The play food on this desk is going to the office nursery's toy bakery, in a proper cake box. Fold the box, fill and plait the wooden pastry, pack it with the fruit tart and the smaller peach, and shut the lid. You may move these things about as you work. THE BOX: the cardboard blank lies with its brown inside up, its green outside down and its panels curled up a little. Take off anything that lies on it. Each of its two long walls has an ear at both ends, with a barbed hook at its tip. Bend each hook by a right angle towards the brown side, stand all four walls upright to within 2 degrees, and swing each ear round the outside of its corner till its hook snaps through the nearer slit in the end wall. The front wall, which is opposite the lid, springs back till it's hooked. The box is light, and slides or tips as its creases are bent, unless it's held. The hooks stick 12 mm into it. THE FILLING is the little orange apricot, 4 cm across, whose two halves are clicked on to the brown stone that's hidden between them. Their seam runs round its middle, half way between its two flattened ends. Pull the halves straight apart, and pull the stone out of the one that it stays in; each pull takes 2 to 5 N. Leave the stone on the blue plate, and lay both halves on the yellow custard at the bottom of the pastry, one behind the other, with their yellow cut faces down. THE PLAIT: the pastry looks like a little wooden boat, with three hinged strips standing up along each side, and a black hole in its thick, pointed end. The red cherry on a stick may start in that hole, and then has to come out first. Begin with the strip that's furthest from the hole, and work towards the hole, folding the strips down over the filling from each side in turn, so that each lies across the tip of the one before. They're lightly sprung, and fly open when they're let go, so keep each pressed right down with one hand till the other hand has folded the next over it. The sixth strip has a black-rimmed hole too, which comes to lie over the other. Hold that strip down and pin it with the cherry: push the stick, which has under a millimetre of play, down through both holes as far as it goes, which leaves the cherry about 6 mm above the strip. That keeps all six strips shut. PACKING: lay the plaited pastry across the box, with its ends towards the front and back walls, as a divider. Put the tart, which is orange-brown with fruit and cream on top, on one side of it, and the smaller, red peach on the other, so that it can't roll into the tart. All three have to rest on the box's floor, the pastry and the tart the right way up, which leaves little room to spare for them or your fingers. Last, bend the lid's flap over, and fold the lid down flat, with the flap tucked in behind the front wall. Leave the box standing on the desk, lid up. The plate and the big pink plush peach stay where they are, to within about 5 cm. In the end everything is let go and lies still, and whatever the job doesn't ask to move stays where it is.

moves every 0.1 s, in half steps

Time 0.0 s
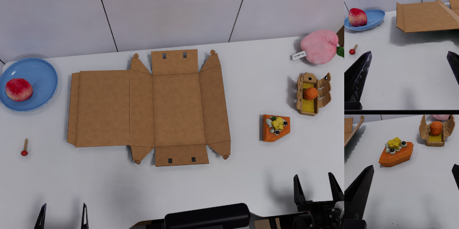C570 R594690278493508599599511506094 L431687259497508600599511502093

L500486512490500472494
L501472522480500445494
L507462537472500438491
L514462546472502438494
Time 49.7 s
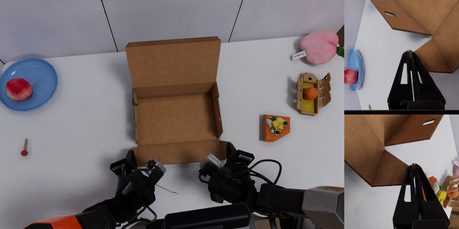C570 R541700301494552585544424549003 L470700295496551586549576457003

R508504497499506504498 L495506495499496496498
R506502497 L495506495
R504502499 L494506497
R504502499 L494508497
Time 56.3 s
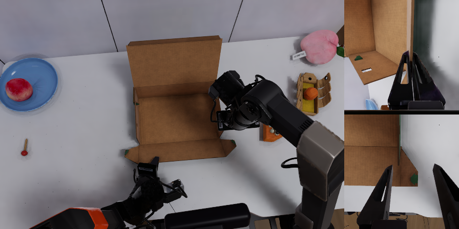C570 R541692312498599514600500509048 L489708293525556579505581441003

L500474516438500495498
L499474518434500495498
L499476520432498494498
L497478522432498494498
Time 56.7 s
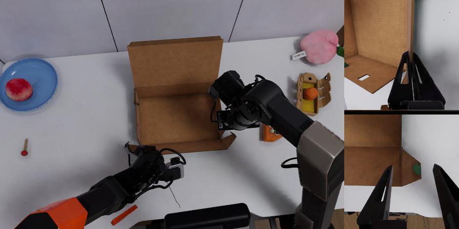C570 R541692312498599514600500509048 L489704296527580554506554416003

L496482526434498495498
L498488530440496496498
L499492532446496496498
L499496532448498495498
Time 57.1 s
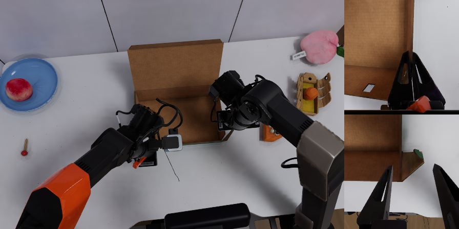C570 R541692312498599514600500509048 L489702299530594517508515401003

L499500534448498495498
L501502524470498498498
L502504516490498501498
hold
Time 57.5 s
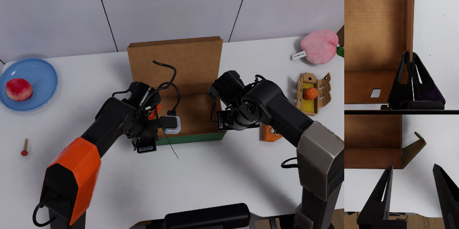C570 R541692312498599514600500509048 L489701304531595501509498400003

L503504496
L503504496
L503504496
L501504496
L500504498
L500504498
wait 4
R499520504
R501540506500504500500
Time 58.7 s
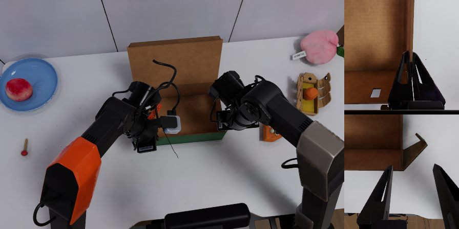C570 R541694312498599514600501509048 L489701304531595501509498400003

R503548505
R504542499
R502532498
R500518498
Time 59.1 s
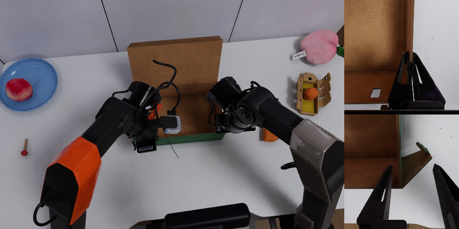C570 R542701313499599513600500508048 L489701304531595501509498400003

R492506501500500500485
R485500504500500500485
R485498504502498500491
R487502504500498500492
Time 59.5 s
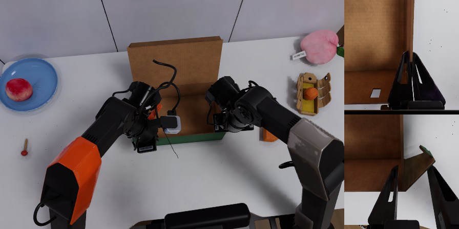C570 R541701313499599514600500507032 L489701303531595501509498400003

R489502505500498500493
R491502507500500500490
R491502509500500500493
R489502509500498500492
